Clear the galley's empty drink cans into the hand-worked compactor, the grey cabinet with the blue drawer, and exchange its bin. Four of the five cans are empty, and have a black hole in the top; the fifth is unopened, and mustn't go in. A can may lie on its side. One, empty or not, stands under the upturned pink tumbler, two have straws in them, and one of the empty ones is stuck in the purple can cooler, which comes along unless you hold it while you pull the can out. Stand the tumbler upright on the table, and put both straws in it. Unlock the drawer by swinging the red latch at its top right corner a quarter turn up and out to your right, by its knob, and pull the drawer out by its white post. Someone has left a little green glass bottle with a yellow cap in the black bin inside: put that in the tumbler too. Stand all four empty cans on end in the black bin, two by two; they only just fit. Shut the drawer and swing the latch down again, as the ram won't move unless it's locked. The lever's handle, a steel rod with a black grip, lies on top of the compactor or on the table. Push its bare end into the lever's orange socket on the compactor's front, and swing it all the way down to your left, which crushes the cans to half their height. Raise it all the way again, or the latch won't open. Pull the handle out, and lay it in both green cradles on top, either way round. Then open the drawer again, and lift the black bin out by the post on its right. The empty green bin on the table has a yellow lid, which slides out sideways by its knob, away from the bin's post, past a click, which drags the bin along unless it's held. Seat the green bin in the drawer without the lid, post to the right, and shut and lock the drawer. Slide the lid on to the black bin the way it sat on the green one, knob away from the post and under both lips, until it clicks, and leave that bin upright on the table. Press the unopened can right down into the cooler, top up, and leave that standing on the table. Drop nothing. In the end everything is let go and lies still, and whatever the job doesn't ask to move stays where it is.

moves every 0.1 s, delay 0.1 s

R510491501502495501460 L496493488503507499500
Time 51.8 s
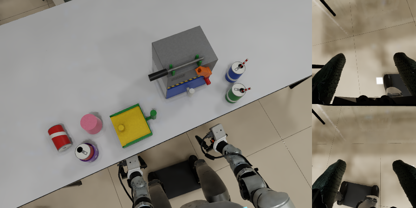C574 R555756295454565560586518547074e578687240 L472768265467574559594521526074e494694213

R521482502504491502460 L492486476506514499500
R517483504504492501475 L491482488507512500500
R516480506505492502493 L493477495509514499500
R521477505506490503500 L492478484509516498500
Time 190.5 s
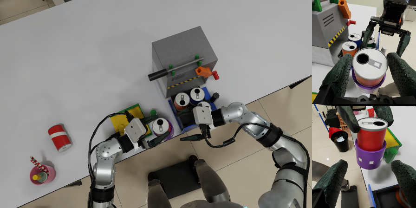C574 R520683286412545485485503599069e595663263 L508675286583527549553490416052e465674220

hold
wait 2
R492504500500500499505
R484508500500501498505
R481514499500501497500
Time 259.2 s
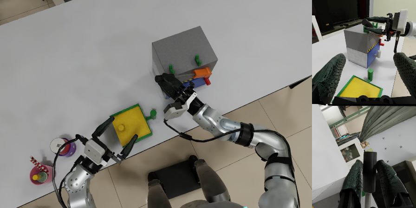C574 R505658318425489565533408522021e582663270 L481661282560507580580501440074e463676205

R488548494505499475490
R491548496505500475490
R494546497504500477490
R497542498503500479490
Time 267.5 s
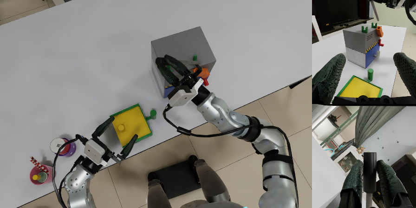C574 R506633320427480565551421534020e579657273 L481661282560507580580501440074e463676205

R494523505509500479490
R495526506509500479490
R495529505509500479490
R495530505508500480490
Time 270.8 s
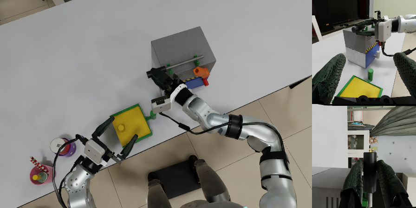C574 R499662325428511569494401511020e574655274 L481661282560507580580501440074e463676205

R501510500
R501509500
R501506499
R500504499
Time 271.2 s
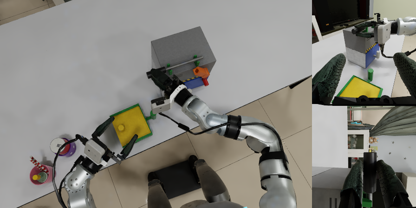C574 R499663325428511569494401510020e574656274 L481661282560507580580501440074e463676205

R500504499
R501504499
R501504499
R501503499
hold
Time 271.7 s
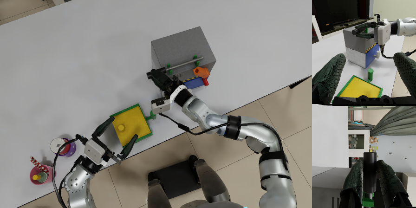C574 R499664325428511569494401510020e574656274 L481661282560507580580501440074e463676205

hold
R500501499499500500515 L500500500500500500463
R500501500499500500515 L500500500500500500463
R500501500499500500512 L500500500500500500477
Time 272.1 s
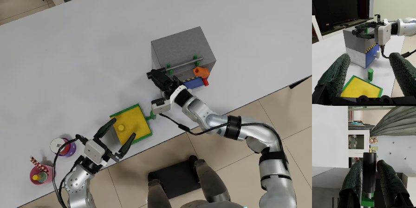C574 R499664325428511569494401510027e574656274 L481661282560507580580501440051e463676205

L500500500500500500495
hold
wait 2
R511499491 L499504500498499501500
R522497480 L498508501496498502500
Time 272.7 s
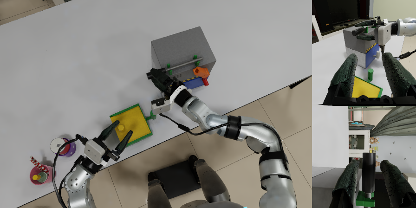C574 R500665324428512569494401511033e575656274 L481661282560507580580501440037e463676205

R526493472500500502500 L497511501495497503500
R522495479496501508500 L496514501494497504500
R521501488492503513500 L495516500493497504500
R520505498488505517500 L495518501492497504500
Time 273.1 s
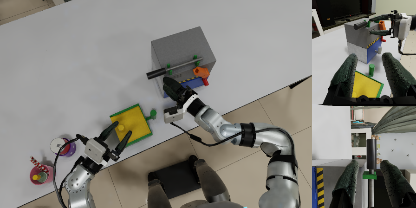C574 R509666318430513570498401516033e584658271 L480665282557513581581500442037e463675204

R519505501488505517500 L495518501492496504500
R518505503487505518500 L494518501492496505500
R518506502487505518500 L494518500492496505500
R518507503487506518500 L494518501492496505500
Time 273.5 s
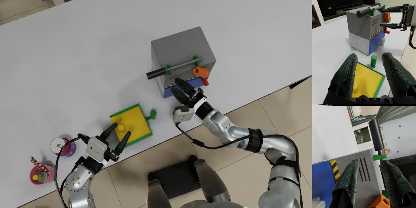C574 R518670319433512573519407532033e589664266 L478671282554523581584498445037e462675203

R518508502487506518500 L494518501493496505500
R519508502488507518500 L494518501493496505500
R521510503488508518500 L494517500493496505500
R520510503488508517500 L494518500492496504500
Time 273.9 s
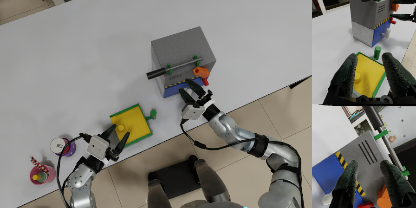C574 R525675320438511578541420543033e593669260 L476677283549533581586498449037e462674203

R521511503487508517500 L494517500492496505500
R520511503487508517500 L493517501492496505500
R519512502487509517500 L492516501492496505500
R518512502488509517500 L493516501493496505500
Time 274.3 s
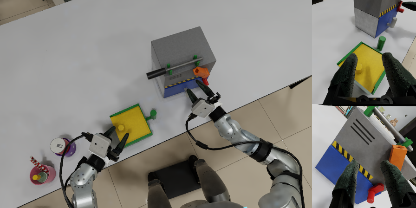C574 R533680321445512583560437549033e594673255 L475683283544543579588497453037e461673203

R518513501487510516500 L491517501492495505500
R517513501487510516500 L491517501493496505500
R515513501487510516500 L491516501493496505500
R514514501487510515500 L491517501492495505500
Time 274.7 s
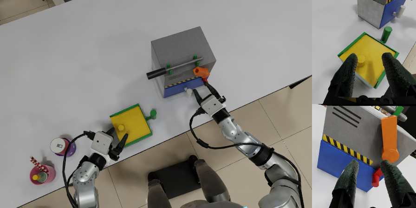C574 R540684323454516587577458548033e594677250 L473689283539552576590497456037e461673205

R514515501486510515500 L491516501492495505500
R514516500486510515500 L491517501492495505500
R514516499485510515500 L491517501493496505500
R511517503486510514500 L493511501495497504500
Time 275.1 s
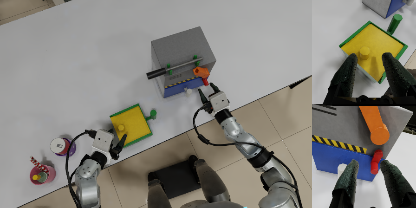C574 R546689324463522590589481541033e592680247 L471694283532561572592498461037e461672206

R507517506488508512500 L496505501498498502500
R503514505491505508500 L497501501
R498509506495502504500 L497499502
R494505506 L497499501
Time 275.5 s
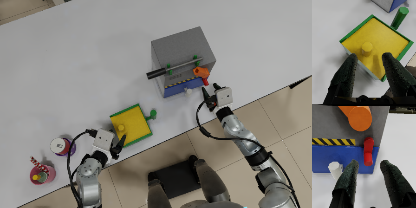C574 R550694326469529591595498533033e589682247 L471697283530564571592498462037e461672207

R492505506 L497499501
R492504505 L498499501
R491503505 L498499501
R491502505
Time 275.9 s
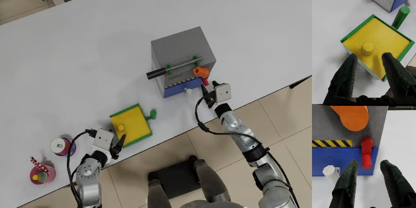C574 R549695330471531590595500531034e587681249 L470697283530564571593499463037e461672207

R490503504
R491502501
R492501499
R492499498501497500500
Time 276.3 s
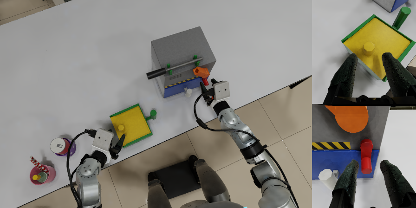C574 R549696332471531591595500531034e586681250 L470697283529564571593499463037e461672207

R492499497501497500500
R492499497
R492499497
R494499498
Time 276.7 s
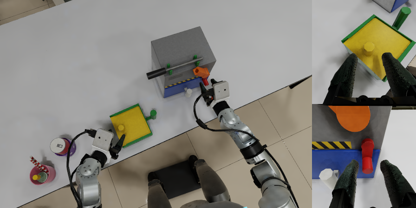C574 R548697332470531590595500532034e585681250 L470697283529564571593499463037e461672207

R496498499
R497498499
R498498500
R500500500
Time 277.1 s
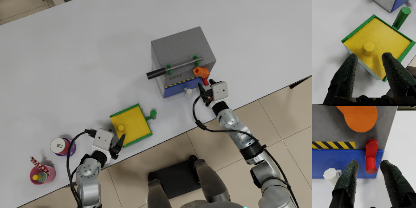C574 R547696331469530590594499533034e585681250 L470697283529564571593499463037e461672207

hold
hold
hold
R501501500500500500466
R500501500500500500466
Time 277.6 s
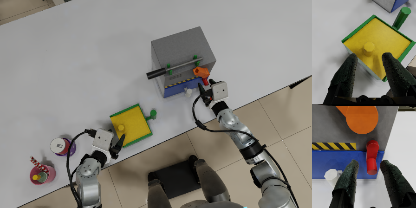C574 R547696331469530590594499533026e585681251 L470697283529564571593499463037e461672207

R500501499500500500481
R498501499499499500485
R498501499499499500485
R498501499499499500485
R504500501
R509499503
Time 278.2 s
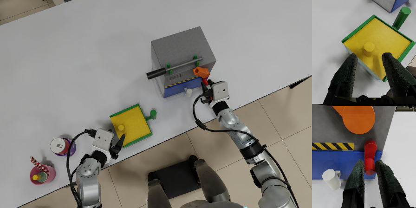C574 R547696331469530590595499533015e586681251 L470697283529564571593499463037e461672207

R513496504
R517493505
R516489505
R514486504
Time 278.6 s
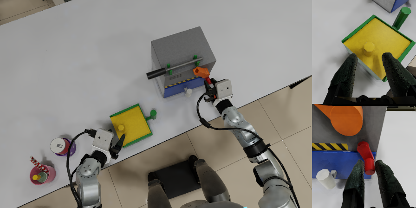C574 R551695333468531590594499534016e588680251 L470697283529564571593499463037e461672207

R510484502
R506483501
R503489500
R501494500
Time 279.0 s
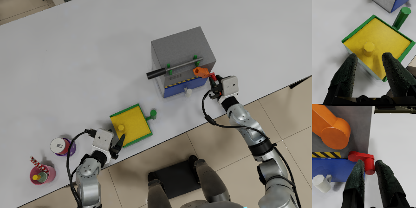C574 R554690334469531590594498533016e590678252 L470697283529564571593499463037e461672207

R501497500
hold
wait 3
R501499500500500500520
R501499500500500500520
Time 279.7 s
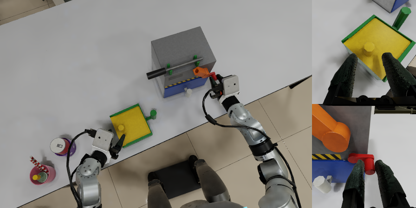C574 R554689333469531590594499533017e590678252 L470697283529564571593499463037e461672207

R502499501500501500515
R504499502
R503499501
R502499501
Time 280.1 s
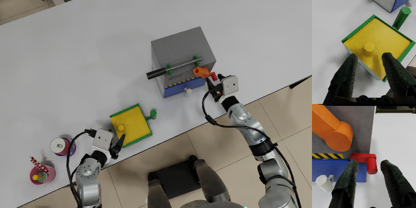C574 R553690333468531589594499534034e590678252 L470697283529564571593499463037e461672207

R502498501
R505495487500499500500
R508491473
R506491474501498500500
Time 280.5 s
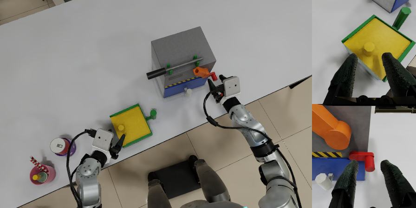C574 R555689331468532589594499534034e591678251 L470697283529564571593499463037e461672207

R495496482501491501500
R489504488501484500500
R486509489500480500500
R485513490500479500500
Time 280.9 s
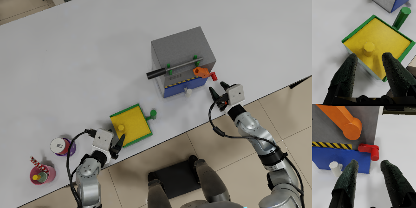C574 R553688324457530585589499545034e596678246 L470697283529564571593499463037e461672207

R485515492499479499500
R485516493499479499500
R485516495499480498500
R485515496500480498500
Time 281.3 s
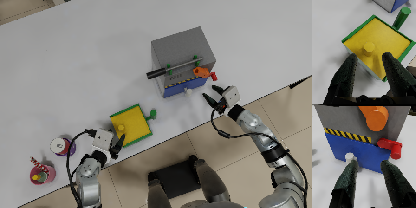C574 R547692321436531570574500567034e598675248 L470697283529564571593499463037e461672207

R485516497499479498500
R486517497499479497500
R485519500499482497500
R484519501499486497500
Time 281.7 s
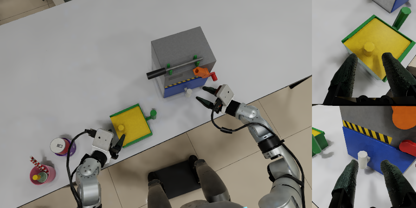C574 R541696320420532552554499584034e595674254 L470697283529564571593499463037e461672207

R485517501498489498500
R488514502498494498500
R491511504
R492508504
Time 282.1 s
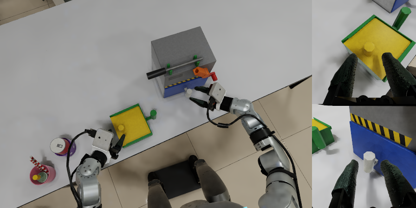C574 R535700321415534541544500590034e589673259 L470697283529564571593499463037e461672207

R493506503
R492505503
R492505503
R492504503
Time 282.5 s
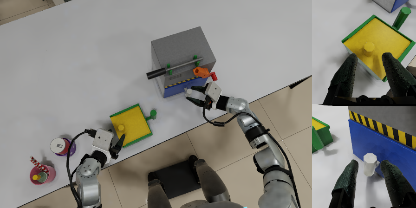C574 R533702323416534541544500590034e586673261 L470697283529564571593499463037e461672207

R494504502
R496503501
R498502500
R498500500
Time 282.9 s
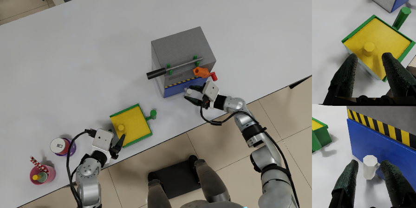C574 R531703324416534542544500590034e584673262 L470697283529564571593499463037e461672207

R497500499
R497500499
hold
hold
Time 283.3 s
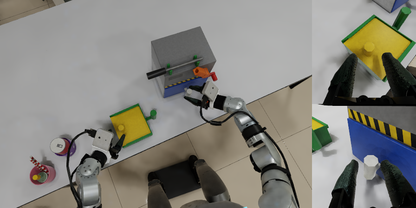C574 R531703323416535541544500590034e583673262 L470697283529564571593499463037e461672207

hold
hold
hold
R500500500500500500465
R500500500500500500465
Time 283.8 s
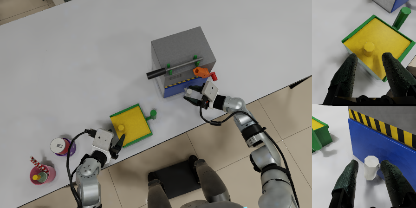C574 R531703323416535541544500590027e583673262 L470697283529564571593499463037e461672207

R500500499500499501481
R500500499500499501481
R500500499500499501481
R504500485
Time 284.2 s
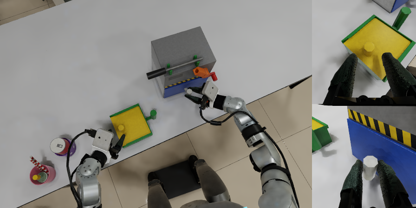C574 R531703324416534541544500590020e584673261 L470697283529564571593499463037e461672207

R509500471
R509499469
R510499468
R511499465
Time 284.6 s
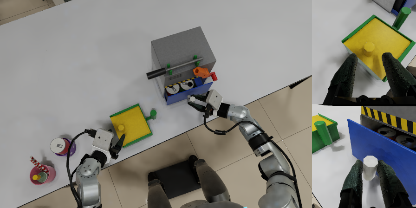C574 R534703315415534541543499590020e591676254 L470697283529564571593499463037e461672207

R510499467
R510499467
R510499468
R509499469
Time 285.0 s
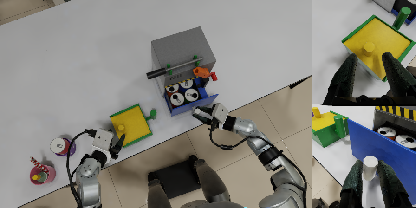C574 R538703303415534541543499590020e599677245 L470697283529564571593499463037e461672207

R506499480
R505499483
R505499484
R505499483
